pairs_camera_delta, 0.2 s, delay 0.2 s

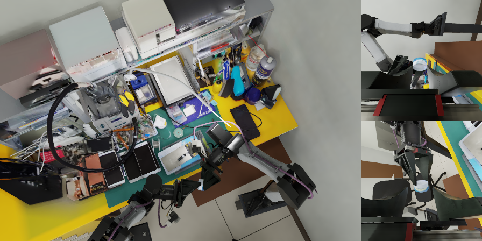R 88 234 1302, -69 68 22, -3 -34 94, 73. L 62 252 1306, 99 13 10, -14 32 94, 41. Camera 1463, -1 -27 -96

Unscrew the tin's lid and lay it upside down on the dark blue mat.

R: grip=+1 | L: position x=+2 y=-1 z=-4 rotation rx=+0.0 ry=-0.1 rz=+0.0 grip=-41
